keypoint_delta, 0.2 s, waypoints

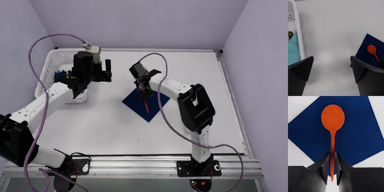R 11 815 494, -9 92 39, 96 -1 27, 10. L -198 664 541, 17 51 84, 99 -7 -15, 86. Camera 869, 1 85 52, 100 -1 0

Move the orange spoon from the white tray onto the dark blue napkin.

R490500507508494516489495510 L500500500500500501500500500
